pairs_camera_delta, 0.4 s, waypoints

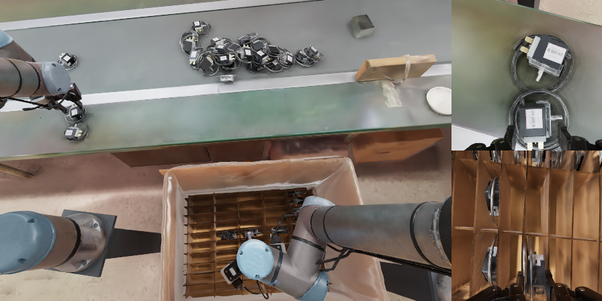R 85 339 784, 7 36 93, 11 92 -36, 27. L -556 -156 855, 6 37 93, -94 34 -7, 52. Camera 737, -6 -36 -93

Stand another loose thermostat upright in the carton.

R: position x=+0 y=+0 z=-1 rotation rx=-0.4 ry=-0.7 rz=-0.3 grip=+15 | L: position x=+2 y=+1 z=+2 rotation rx=+0.0 ry=+1.0 rz=-0.4 grip=-1
